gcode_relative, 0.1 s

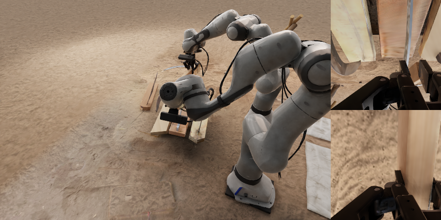R 573 -534 89, -13 2 -99, 98 -13 -13, 26. L 402 104 263, 10 -66 -74, 99 15 0, 18. Camera 110 861 943, 34 -67 -66, -89 -45 -1

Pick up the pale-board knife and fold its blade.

T1 G91 G1 X0.4 Y0.0 Z0.7 A0.0 B0.0 C0.0 S0.5
T2 G91 G1 X0.0 Y0.0 Z0.0 A0.0 B0.0 C0.0 S17.9
